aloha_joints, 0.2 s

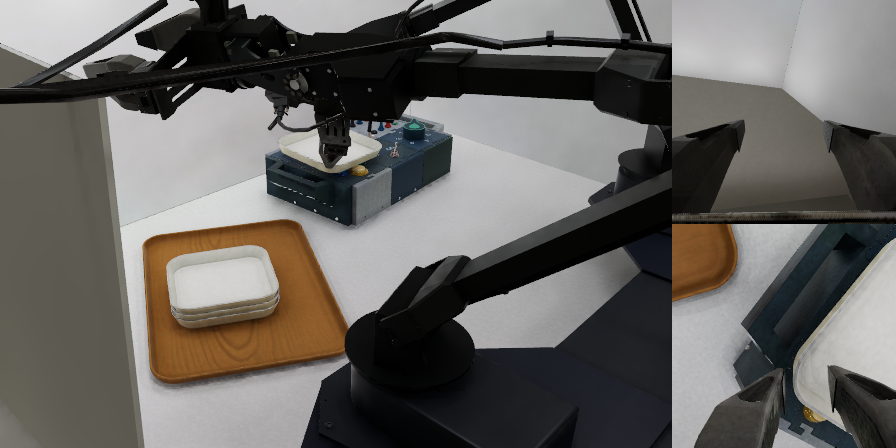R joints 35 30 -4 -29 57 5, 452 -60 131, 37 -21 -91, 65 -65 41, 25. L joints 16 -50 56 -17 -1 6, 302 382 414, 96 27 -8, -28 94 -19, 68. Camera -327 742 604, 61 -64 -48, -72 -69 0
[0.271, -0.873, 0.976, -0.303, -0.024, 0.112, 1.00, 0.603, 0.517, -0.069, -0.500, 0.994, 0.083, 0.37]

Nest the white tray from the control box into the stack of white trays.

[0.271, -0.873, 0.976, -0.303, -0.024, 0.112, 1.00, 0.603, 0.536, -0.059, -0.495, 0.991, 0.082, 0.38]
